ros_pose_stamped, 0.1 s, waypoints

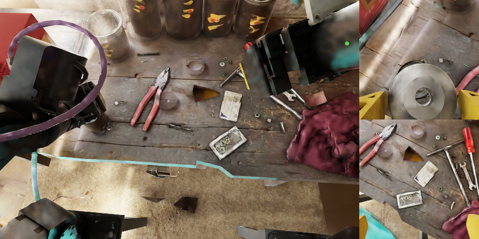R 260 -109 297, 43 27 -86, 48 -88 -3, 84. L 239 248 162, 55 27 -79, 48 -87 4, 57. Camera 54 3 547, 39 8 -92, 9 -100 -5
right_pose: {position: {x: 0.2598, y: -0.1090, z: 0.2965}, orientation: {x: -0.935, y: -0.236, z: -0.250, w: 0.081}}
right_gripper: {position: 0.0842}
left_pose: {position: {x: 0.2394, y: 0.2476, z: 0.1617}, orientation: {x: -0.913, y: -0.244, z: -0.320, w: 0.061}}
left_gripper: {position: 0.0571}

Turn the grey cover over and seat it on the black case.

right_pose: {position: {x: 0.2581, y: -0.1188, z: 0.2811}, orientation: {x: -0.947, y: -0.238, z: -0.210, w: 0.056}}
right_gripper: {position: 0.0846}
left_pose: {position: {x: 0.2556, y: 0.2567, z: 0.1590}, orientation: {x: -0.896, y: -0.245, z: -0.358, w: 0.097}}
left_gripper: {position: 0.0471}
